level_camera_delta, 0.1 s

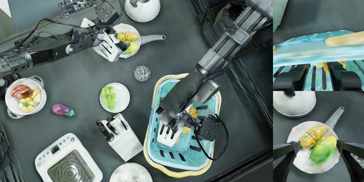R -44 678 285, 60 70 39, 66 -15 -74, 61. L 119 679 19, 20 97 -14, 38 6 92, 33. Camera 753, 1 99 17, 100 -1 0

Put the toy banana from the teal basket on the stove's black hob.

R500500500500500500500 L505528504503501498499
